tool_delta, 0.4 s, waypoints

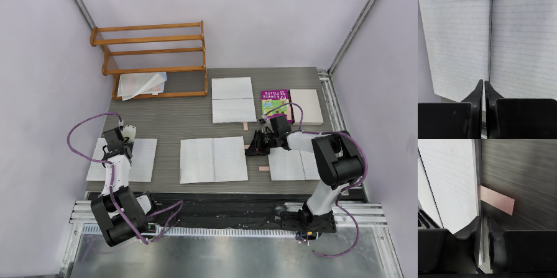R 134 933 428, -68 70 23, 72 69 3, 7. L -413 881 394, -35 79 51, 91 41 0, 0. Camera 949, -4 88 47, 100 5 0

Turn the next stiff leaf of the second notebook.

R494483500499495502501 L500500500500500500500
